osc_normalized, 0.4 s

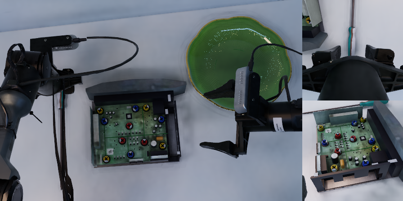R 314 -120 124, 22 84 -49, 97 -25 0, 99. L 454 198 60, 18 -2 -98, 4 100 -1, 52. Camera 95 30 960, 31 -5 -95, -14 -99 0

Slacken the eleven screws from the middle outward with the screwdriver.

[0.000, 0.000, 0.000, 0.000, 0.000, 0.000, -0.99, -0.025, 0.138, 0.110, 0.002, -0.069, 0.084, -0.25]
